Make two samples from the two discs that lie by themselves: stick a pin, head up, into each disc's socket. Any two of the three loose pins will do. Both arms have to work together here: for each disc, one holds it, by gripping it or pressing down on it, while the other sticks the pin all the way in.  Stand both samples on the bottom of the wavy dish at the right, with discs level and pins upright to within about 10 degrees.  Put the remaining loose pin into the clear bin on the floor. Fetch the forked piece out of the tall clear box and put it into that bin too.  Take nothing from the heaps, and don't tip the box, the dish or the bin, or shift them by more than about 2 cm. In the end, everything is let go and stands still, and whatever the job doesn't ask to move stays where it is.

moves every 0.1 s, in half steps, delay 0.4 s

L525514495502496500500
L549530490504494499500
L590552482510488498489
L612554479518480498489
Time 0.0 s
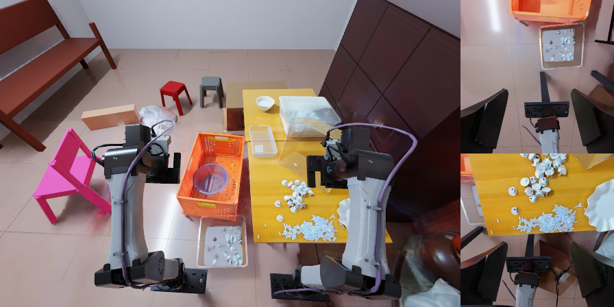C551 R571643329500588547600503495087 L437642336507588547600495493087

L621554484524472499485
L619554494528464496492
L617560503529460494488
L617562503529456494492
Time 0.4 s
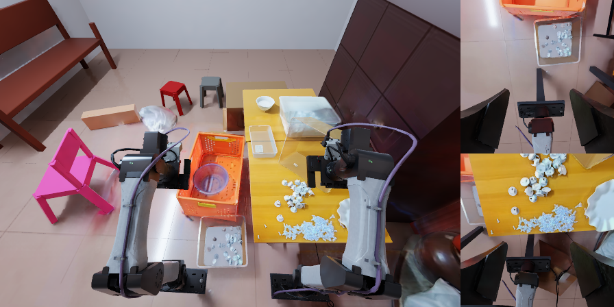C551 R571643329500588547600503495087 L448650332508590543600495491080

L619560502531454492487
L621558504531454490492
L622568506529454490488
L623572504527456492492
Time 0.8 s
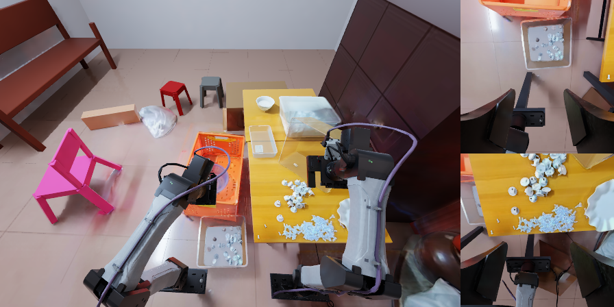C551 R571643329500588547600503495087 L468661326505588547600498493067

L623572502527458492488
L624570499527460491492
L628562498528462488488
L635552499530464486492
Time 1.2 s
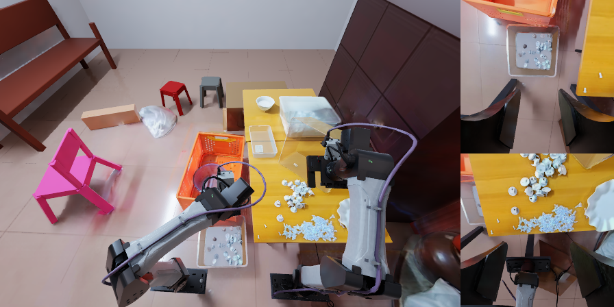C551 R571643329500588547600503495087 L492675322499583556600497506050

L632552498530466486488
L624558495529468490492
L578560504520474498494
L535562509514480507500
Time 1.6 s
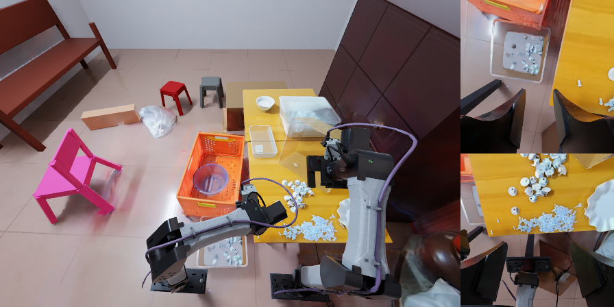C551 R571643329500588547600503495087 L509689319491579560599499517037

L491548514507486513500
L479534519505490515500
L479514519507494513500
L481504516506496511500
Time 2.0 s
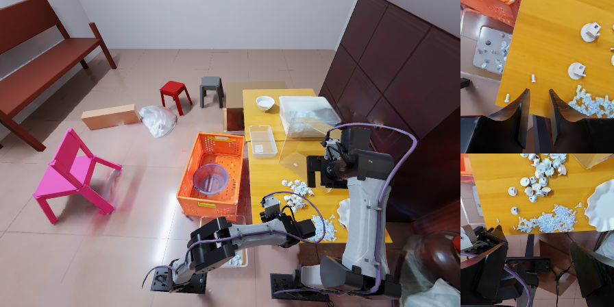C551 R571643329500588547600503495087 L534703316489574567595489528025

L482498514506496509500
L484498513506496509500
L484498513506496509500
L484498513506496509500
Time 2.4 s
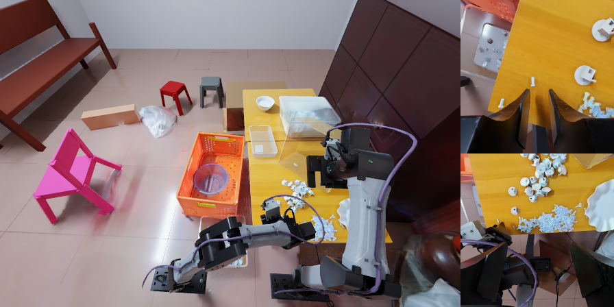C551 R571643329500588547600503495087 L534709316484574566595492531025

L484498511506498509500
L485498505504498507500
L488498502501500506500
L492500500
L496500499
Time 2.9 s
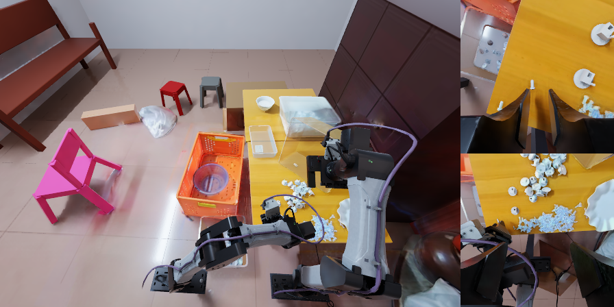C551 R571643329500588547600503495087 L534709317483572567594492532025

hold
hold
hold
hold
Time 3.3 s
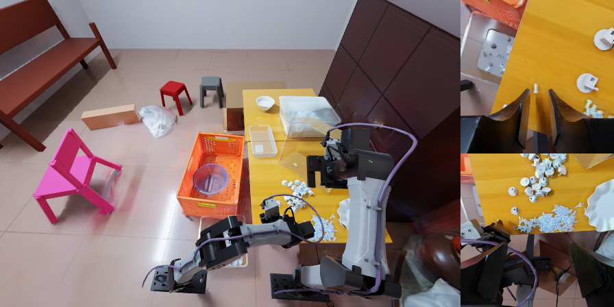C551 R571643329500588547600503495087 L532708318481571568594494533025

L499508496497500505500
L499516494494502509500
L498522492494502509500
L498522490495502507500
L498514492
L500514492
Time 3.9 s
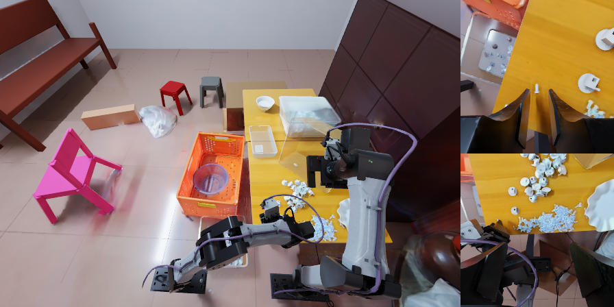C551 R571643329500588547600503495087 L532708318480571568594495533025

L500518492
L500522492
L500524490
L500522492
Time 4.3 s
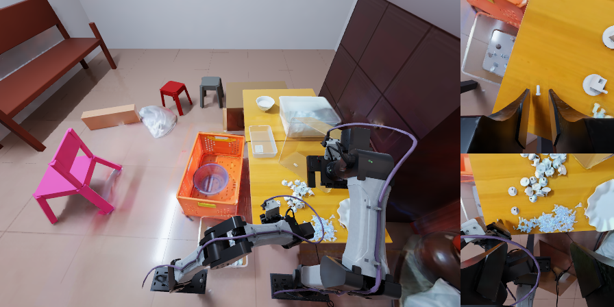C551 R571643329500588547600503495087 L532711318478571567594499533025

L500518492
L502518491
L502516491
L502516491
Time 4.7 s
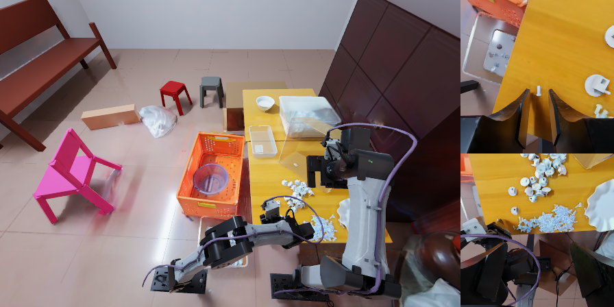C551 R571643329500588547600503495087 L532712318477571567594500533025

L503514493
L505510495
L505508495
L503508495
L503508495
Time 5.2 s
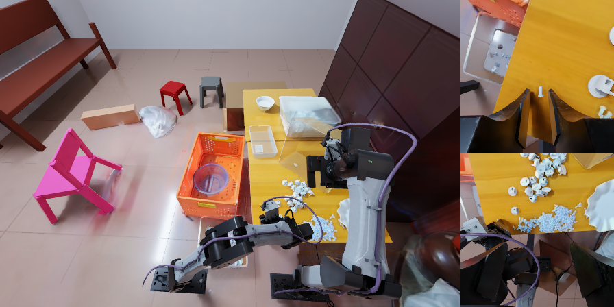C551 R571643329500588547600503495087 L531713318477571567594500533025

L503506495
L503506495
L501506496
L501506496
